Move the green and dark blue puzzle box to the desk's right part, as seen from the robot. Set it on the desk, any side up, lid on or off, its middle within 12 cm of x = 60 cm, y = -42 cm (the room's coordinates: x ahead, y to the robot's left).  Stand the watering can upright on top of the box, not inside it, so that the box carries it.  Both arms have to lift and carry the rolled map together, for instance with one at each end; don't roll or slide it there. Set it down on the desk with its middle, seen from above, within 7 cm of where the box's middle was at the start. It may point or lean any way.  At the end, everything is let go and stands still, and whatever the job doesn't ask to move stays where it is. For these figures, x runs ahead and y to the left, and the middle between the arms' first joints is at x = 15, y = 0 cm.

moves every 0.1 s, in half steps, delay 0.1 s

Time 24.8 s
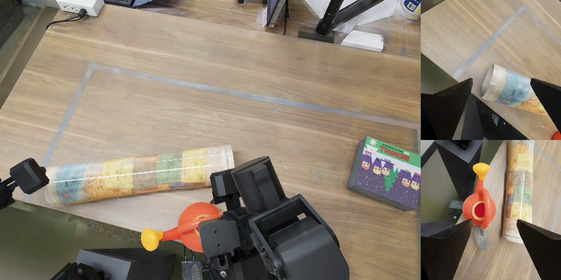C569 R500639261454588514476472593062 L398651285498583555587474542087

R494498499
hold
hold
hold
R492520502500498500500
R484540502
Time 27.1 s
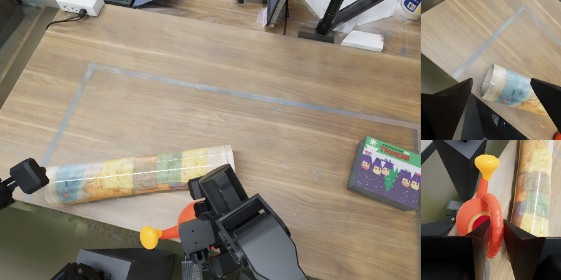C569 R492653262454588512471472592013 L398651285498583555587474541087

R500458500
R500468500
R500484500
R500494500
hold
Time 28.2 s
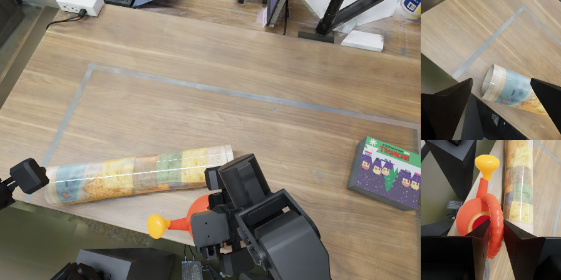C569 R504642266457588521489472595013 L398651285498583555587474541087

R608470530500548500490
R610476531500548500490
R612478531500548500490
R614482530500548500490
R615484532500548500490
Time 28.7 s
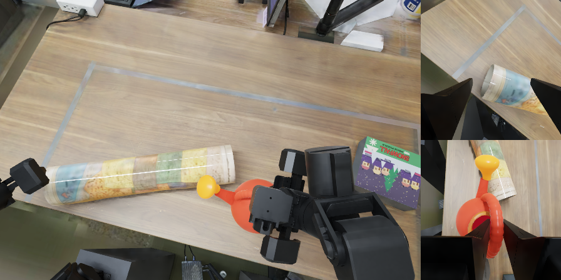C569 R531635274469588537529472592013 L398651285498583555587474541087

R614486530500548500490
R613486533500548500490
R613486533500548500490
R615486532500548500490
R614486530500548500490
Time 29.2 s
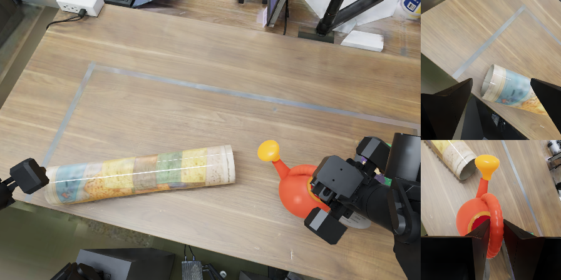C569 R560632283487588546564472572013 L398651285498583555587474541087

R614488530500548500490
R614494530500548500490
R614498530500548500490
R616502530500548500490
R616504530500550500490
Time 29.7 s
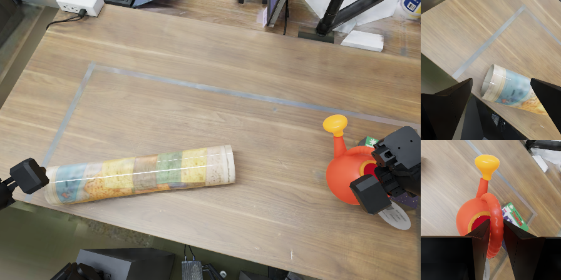C569 R589631291507588546587472540013 L398651285498583555587474541087

R612508531500548500490
R612510531500548500490
R594512525500540500490
R579514520500536500490
R548520513500522500490
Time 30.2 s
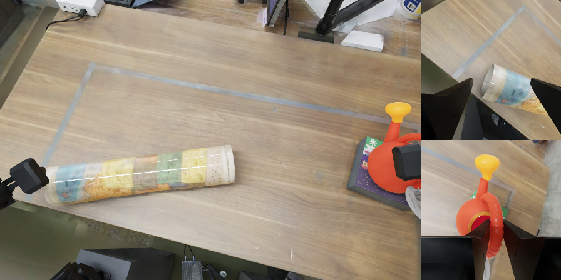C569 R614635298524589540596472505013 L398651285498583555587474541087

R527526508500510500490
R511532502
R504534501
R502532500
R500528500
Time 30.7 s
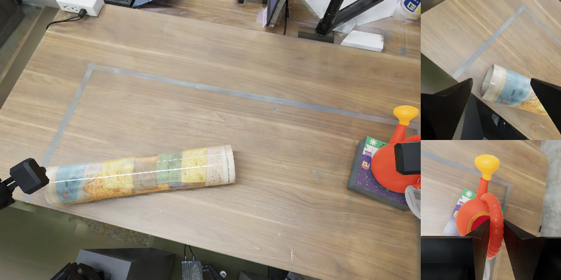C569 R618643299526589538596472500013 L398651285498583555587474541087

R500516500
R500506500
R500500500500500500526
R500500500500500500526
R500500500500500500524
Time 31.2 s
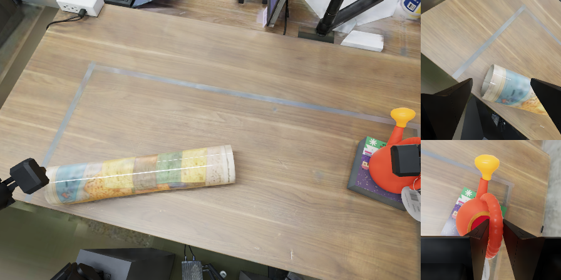C569 R618644299526589538596472500039 L398651285498583555587474541087

hold
hold
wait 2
R494480493500500500506
R490460486500500500506
R485438479500500500514
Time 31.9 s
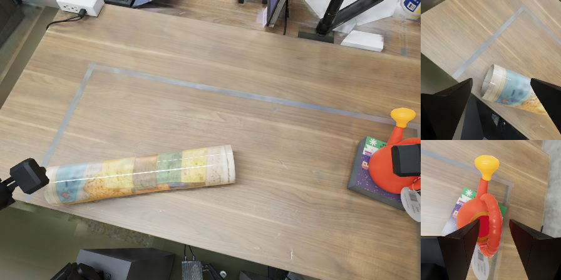C569 R617639297526589538596472500049 L398651285498583555587474541087

R481426474500500500510
R484438477500500500510
R488456482
R494480493
R500494498
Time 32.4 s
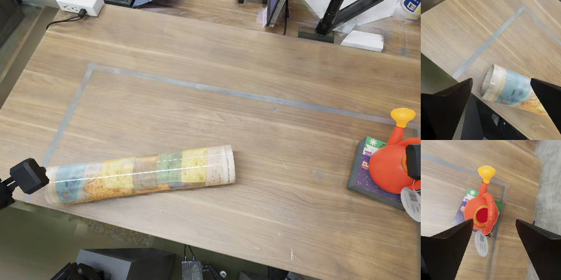C569 R614628293526588539596472500061 L398651285498583555587474541087

hold
hold
hold
R478506501501500506500
R457510500504500509500
R423516504506500517500
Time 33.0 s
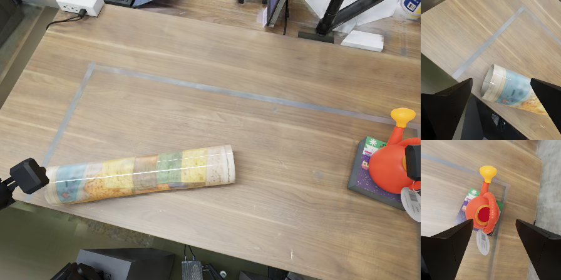C569 R608629293522589540597476500061 L398651285498583555587474541087

R400518503507500521500
R384522503510500524500
R380524504510500526500
R378522505510500526500
R377524503508500527500
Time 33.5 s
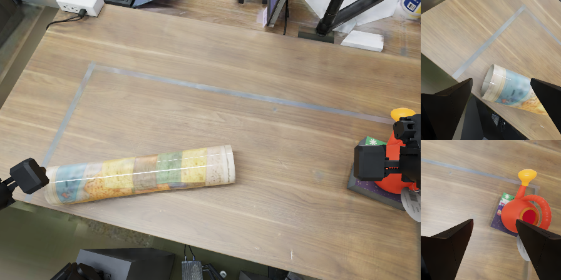C569 R582633294506589546600495498061 L398651285498583555587474541087

R375526503508500527500
R376526505510500526500
R378528505511500528500
R377528503509500529500
R377528503508500527510
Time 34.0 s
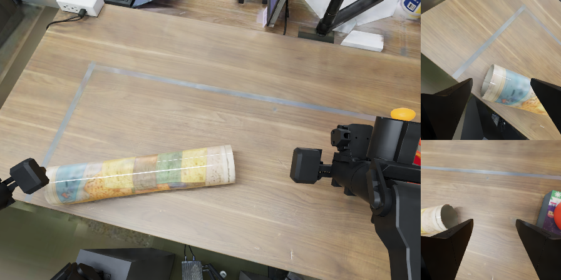C569 R551640295486584553598518498061 L398651285498583555587474541087

R377530503510500526510
R380532504510500526512
R380532504508500527506
R391530501508500525510
R404526502509500522505
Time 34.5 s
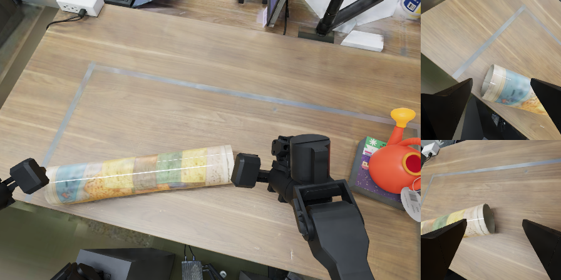C569 R519648295467573560591541500082 L398651285498583555587474541087

R433520502506500515506
R455512500502500510500
R482506502
R494502501
hold
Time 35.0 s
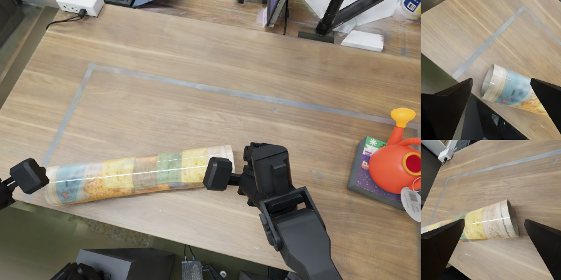C569 R511650295463570561589546501085 L398651285498583555587474541087

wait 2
R497512513 L501516512
R494524526 L502532524
R491540541 L505554538
R490546552 L503562547
R484542547 L508556541
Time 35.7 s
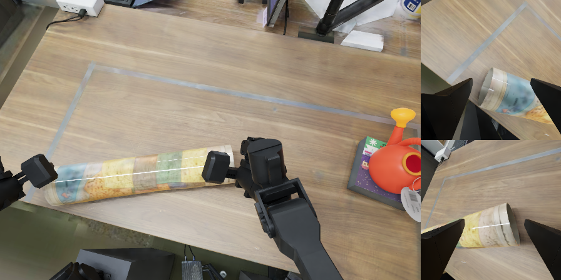C569 R510658303463570561589546500085 L399660292499583555588474541087

R480534536 L512544534
R474520519 L521528520
R471510507 L528514512
R473500500 L526504506
R477500497 L521502503
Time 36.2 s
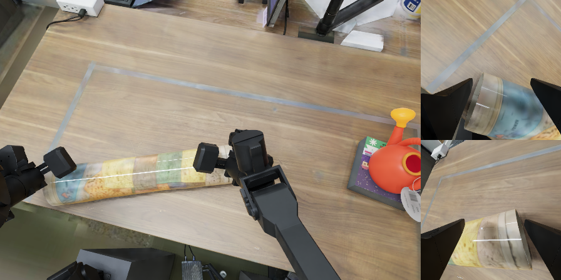C569 R503662307463570561589546501085 L404667297499584555588474541087

R479500497 L519502502
R481500498 L519500502
R487478499 L513478501
R491456498 L506458501
R491446498 L505450503
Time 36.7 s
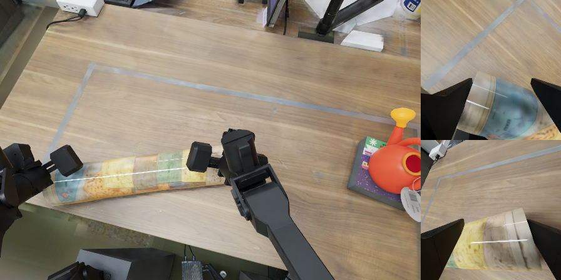C569 R502658307466571562590544499087 L406662297496584555587476542088

R491452498 L506456501
R493472498 L506474501
R493488498 L506492501
R491498498 L504500501
R491498498 L504500501
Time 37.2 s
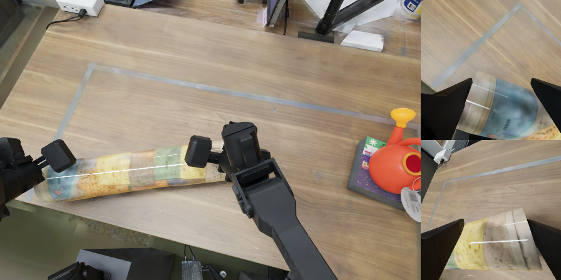C569 R502653308466571562590544499087 L406657297496584555587476543088

R491496498 L504500499
R491498496 L504500499
R491498496 L504500501
R493498498 L507500502
R493496498 L504500501
R491496498 L504502499
R491498498 L504500501
R491496498 L504500501
R491498496 L504500501
R491498496 L506502501
R493498498 L506500501
R506496509500500502500 L518498516500504498500
R517492521500502502500 L531496534
R536488537500504502500 L550492554500506498500
R543488543 L559488566501506498500
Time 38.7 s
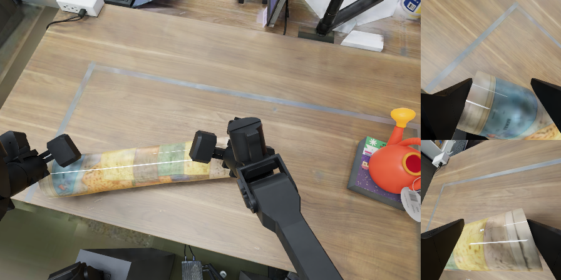C569 R507653312468571563590544496087 L411656303497584554588477541088

R547490549500502502500 L565490573501508498500
R547490550500504502500 L563492573500508498500
R547490550 L563494573500506498500
R551492551500504502500 L565492575500506500500
R551494551 L565494575500508500500
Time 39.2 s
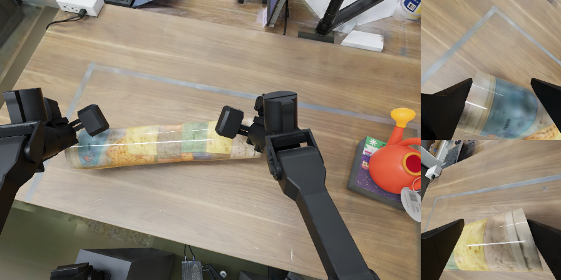C569 R522651325470570565589545492087 L425655321500584554590477536088

R549494552500504502500 L565494573501508498500
R547496550500504502500 L565498573501508498500
R549500552 L565500573500506498500
R549504550500502500500 L565502573500506498500
R549502552500504500500 L567504573500508498500
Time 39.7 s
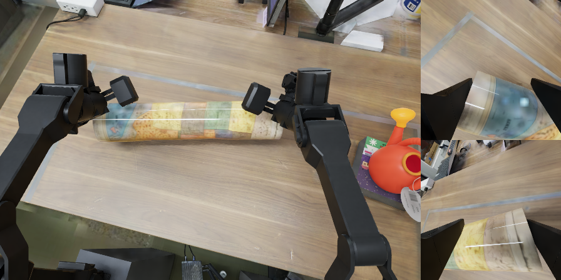C569 R538652340474570566588545487087 L442655342503584554592477531088

R547502552500504502500 L567506573500508498500
R549504552500504502500 L565506573500508500500
R545510549500502502500 L561508568500506500500
R542512546500502502500 L558512562500506498500
R538518540500502502500 L555516559500506498500
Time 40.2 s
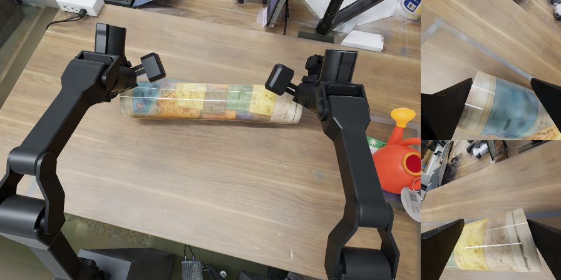C569 R551654351476570567587546483087 L455658357505584554594477526088

R534520539500502500500 L550522556500506498500
R522522530 L540526538
R510524518500500502500 L528524524
R500524508 L515524513
R495522505 L510522506
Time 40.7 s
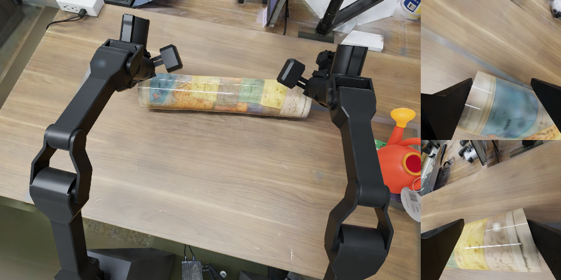C569 R558661357478570568587546481087 L462664366507584553594477524088

R492512502 L508514500
R492504500 L508504498
R502500500 L498500500
R512500499 L486502501
R518502498 L480502501
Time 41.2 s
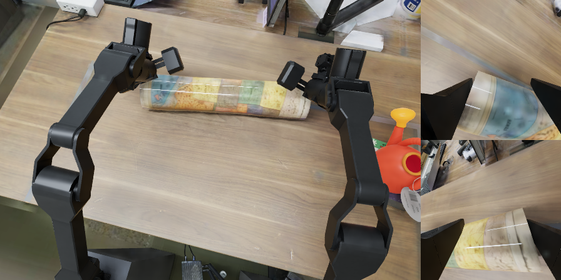C569 R558663357476570567586547481086 L461667366508585553594476524087

R524500496 L475500500
R529488485 L470486493
R532476472 L465472482
R523456451 L469448466
R514444439 L479432454
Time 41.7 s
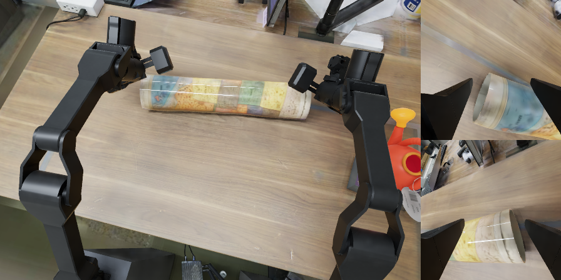C569 R565658351476570567586547482086 L454661363508584553594476524087

R506450449 L486442458
R504466464 L491458471
R500484482 L495484487
R498496492 L499496494
hold
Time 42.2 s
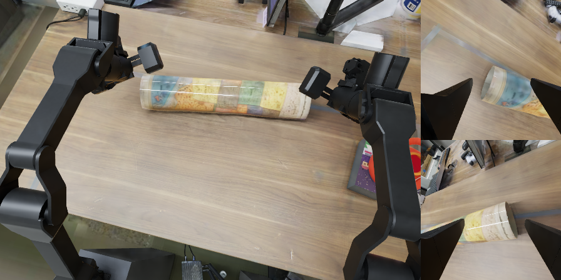C569 R566650344476570568586547482086 L452652357508584553594476524087

hold
hold
hold
hold
hold
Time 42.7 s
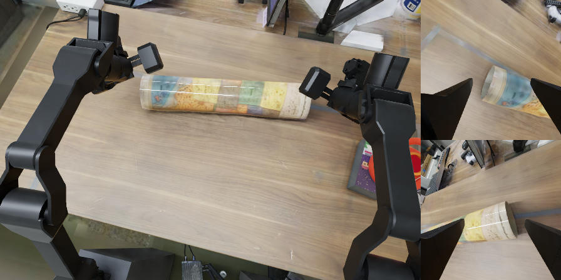C569 R566650344476570567586547482086 L452652357508584553594476524087

hold
hold
hold
hold
hold
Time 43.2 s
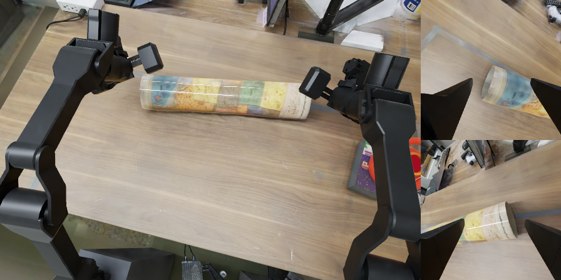C569 R566650344476570568586547482086 L452652357508584553594476524087

hold
hold
hold
hold
hold
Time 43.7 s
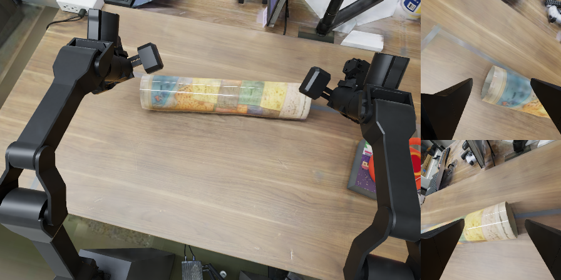C569 R566650344476570568586547482086 L452652357508584553594476524087

done
